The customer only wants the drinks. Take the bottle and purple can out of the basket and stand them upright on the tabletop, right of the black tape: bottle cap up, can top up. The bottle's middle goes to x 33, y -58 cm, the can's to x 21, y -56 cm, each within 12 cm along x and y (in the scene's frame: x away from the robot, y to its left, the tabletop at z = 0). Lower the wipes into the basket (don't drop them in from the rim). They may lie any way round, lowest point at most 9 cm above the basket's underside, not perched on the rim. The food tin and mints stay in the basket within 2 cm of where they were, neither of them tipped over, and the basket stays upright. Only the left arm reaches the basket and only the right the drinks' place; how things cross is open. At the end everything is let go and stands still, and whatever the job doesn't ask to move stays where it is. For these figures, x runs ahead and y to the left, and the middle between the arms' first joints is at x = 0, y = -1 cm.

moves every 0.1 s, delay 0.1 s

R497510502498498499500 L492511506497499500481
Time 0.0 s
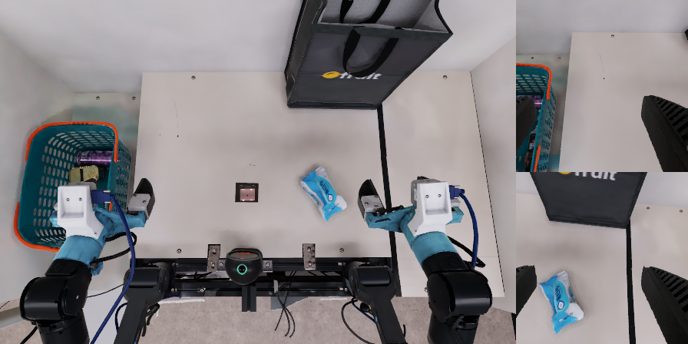C579 R567662276498565576600495506094 L425660277501563578600499499095

R493520504495496499500 L483522512494497499481
R491528506494494498500 L479530518492498499489
R491529509494494498500 L481533521491499497500
R491527511494494497500 L480532520492498498500
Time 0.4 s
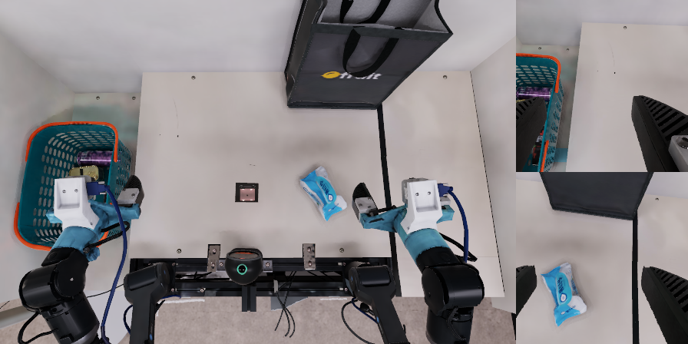C579 R565668275496570572599496510094 L418667280497568573600500504076

R489527511494492497500 L476530518492498497500
R489528510494492497500 L473530516492498497500
R489529510493492497500 L471530515492499497500
R490520508495494498500 L482520511495500497500
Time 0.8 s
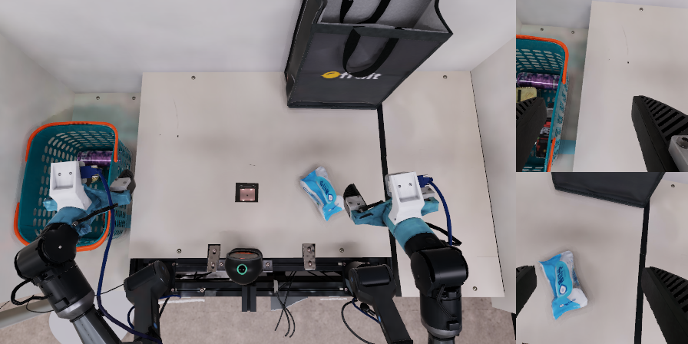C579 R562678277493576565598494517094 L410677285496576565600498508076

R490518506495494498500 L481520509496500496500
R489519505494493498500 L477523508495500495500
R488524505493492498500 L471527507494500495500
R491518505495494498500 L480520506495500496500
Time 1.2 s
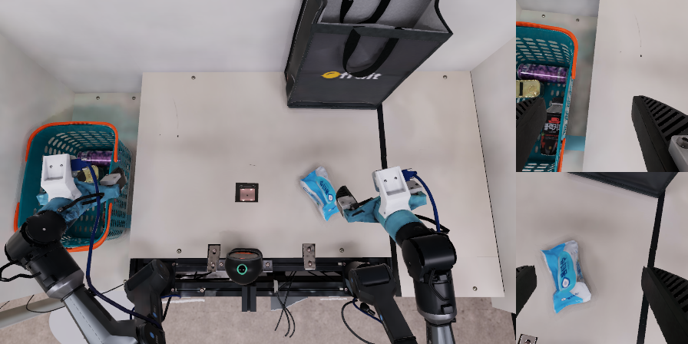C579 R560684278491581558597493524094 L402684287498580560599495509076

R490517504495494499500 L480521504495500496500
R489518503494493499500 L477522503495501495500
R488522502492492498500 L471527503495501494500
R490516502494494498500 L480518503497501496500
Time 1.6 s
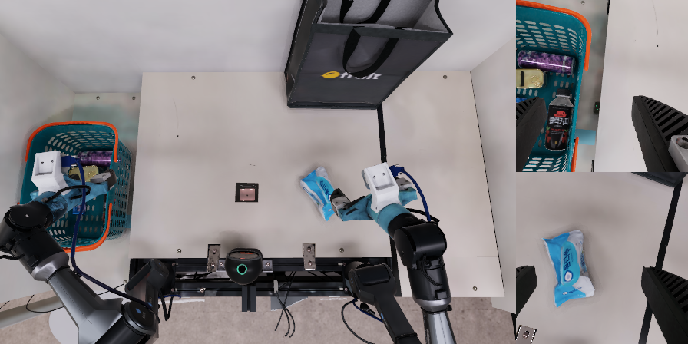C579 R557690278489585551595494530094 L393693288502584554599492510076

R490516502494494498500 L481517502497501496500
R490518501493494498500 L477519501497502495500
R489522499491493498500 L471525501496502494500
R492517499494495498500 L481517501498502495500
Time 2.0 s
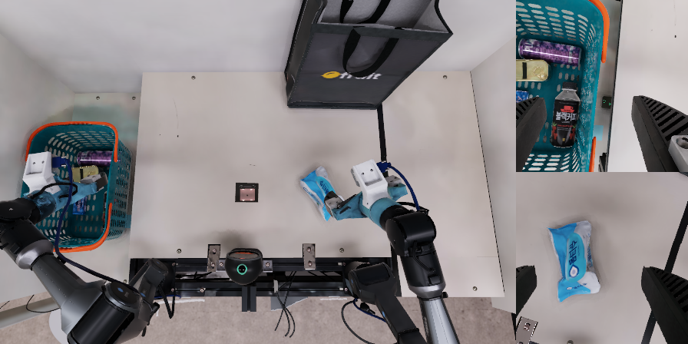C579 R555695278488589543593495536094 L385701287506587549599488510076

R491517498493494498500 L483519500498502495500
R490519497492494498500 L481522499497502494500
R489521497491493498500 L476528498496502493500
R491517497493495498500 L484520499498502495500
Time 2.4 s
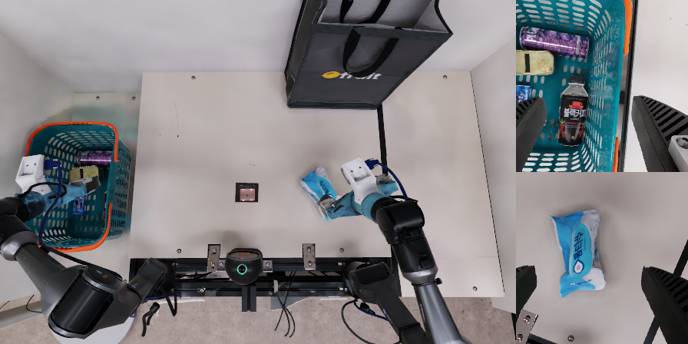C579 R552701277488593535591496541094 L377709286510589545598483510076

R492516497493495498500 L485522498498502495500
R491516496492495498500 L484525497498502494500
R491519496491494498500 L480532496497503493500
R493514496494495499500 L484537494496503492500
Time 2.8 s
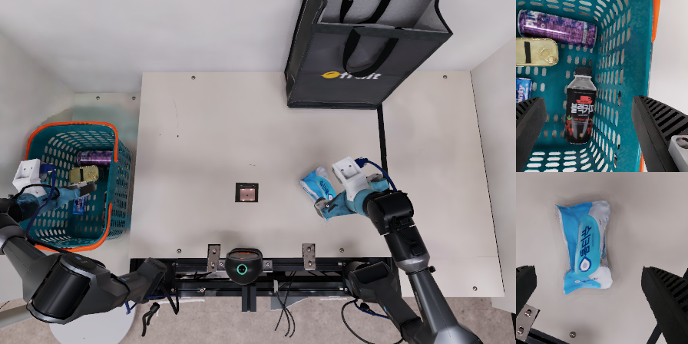C579 R550706276489596527589497546094 L371718284516590540597478509076

R496509497496496499500 L490538494496504492500
R497504498 L495535493497504492500
R498503499 L496526495498503494500
R498503499 L498521496498503495500
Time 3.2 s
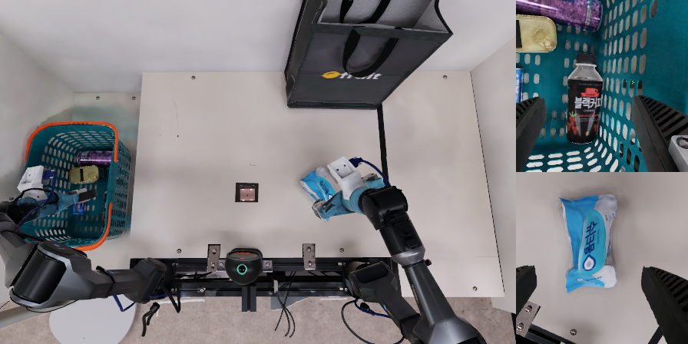C579 R549708275489597523588498548094 L368730281526590535595469507076

R498502499 L499518497498502496500
R498502499 L501517496499502497500
R498502499 L501515496499502497500
R498502500 L502513496499502497500
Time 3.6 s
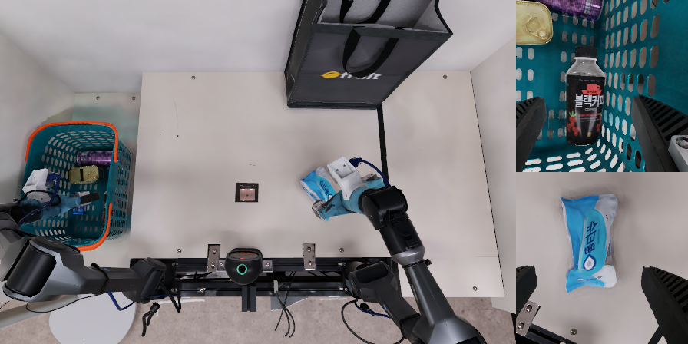C579 R549708275489597523588498548094 L368736280530589533594466506076

R498502500 L504512497499502497500
R498502500 L504511497499502497500
R498501500 L504511496498502497500
L505511496498501497500
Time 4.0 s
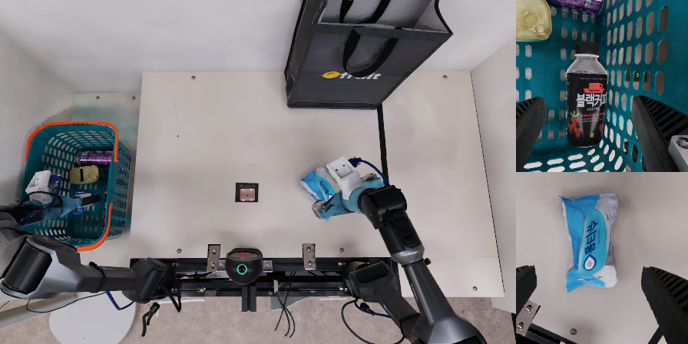C579 R549708275489597522587498549094 L368739279533589532593464505076

L504509497499501497500
L504506498
L504504498
L504503499
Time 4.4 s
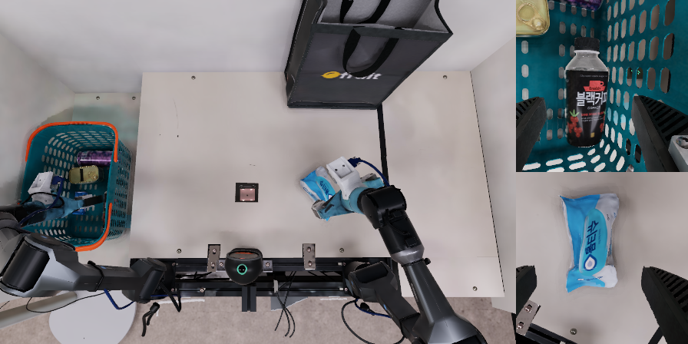C579 R549708275489597522587499549094 L368741278534589530593463505076

L504502499
L504502499
L504502499
L504502499
L504502499
L504502499
L503501499
L502501500
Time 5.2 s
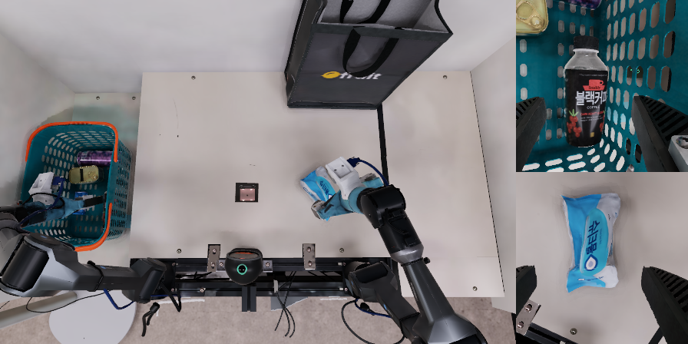C579 R549709275489597522587499549094 L369741278534589530593463504076

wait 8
R499514502499500500500 L502510498497502497500
R498527504497500499500 L502521495495505495500
R497539506496499499500 L501530493493507494500
R497545508496499499500 L499533492492508495500
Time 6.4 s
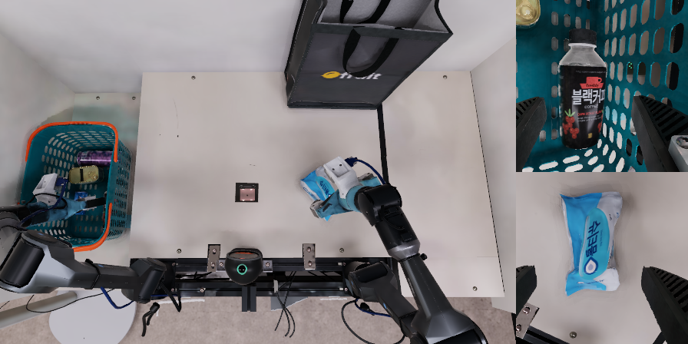C579 R548713276490598519587499550094 L370746277540588527590458504076

R497536507 L499525494493507496500
R497534507 L500525494493507496500
R497534508 L501528494493508495500
R497533507 L505529496493506495500
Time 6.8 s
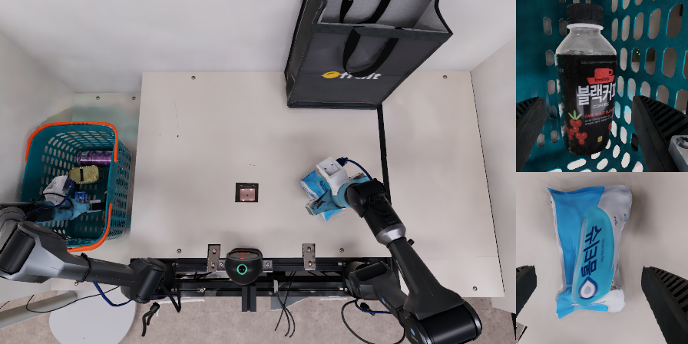C579 R547725278490598516586500550094 L371756275548586517587451501076

R498528506 L509528498493504495500
R499517503501500500460 L511523500494503496500
R499509502501500500460 L509520502494502497500
R500504500500500500460 L506516502496501498500
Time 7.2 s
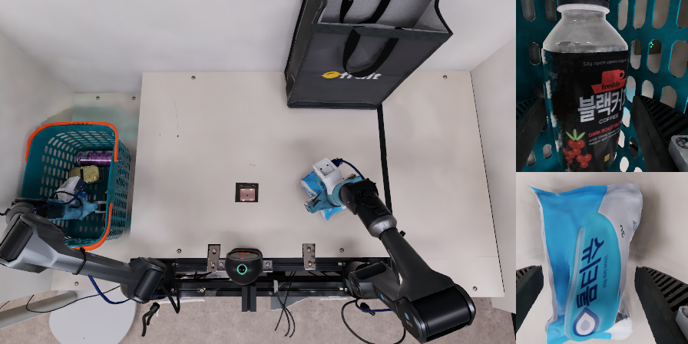C579 R546733279490598516586500550079 L375765274555583509584445501076

R501504500500500500460 L508514501496501498500
R501504500500500500460 L506509500497501499500
R501504500500500500460 L505506500
R501491500 L504504500498501500460
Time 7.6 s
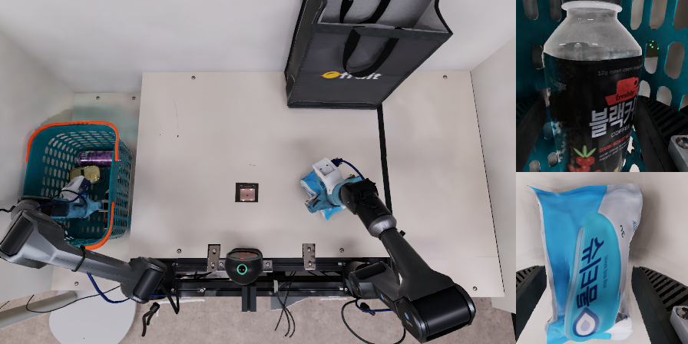C579 R546733279490598516586500551076 L376768274556583507583444503076

R501479500 L503503500498501500460
R492469504500506500490 L502503499498501500460
R483462510502512500490 L502503499499501500460
R484470511503512500490 L502503499499501500460
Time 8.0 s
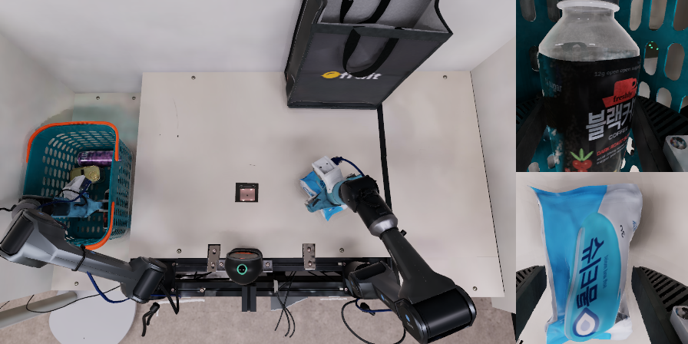C579 R544728279491599514587501549076 L376768274556582507583444502071

R480480514503516500490 L496497499
R475488516502520499490 L491491499500501501490
R480493513501517499490 L491492499
R477494516502519499490 L490480501503501505490
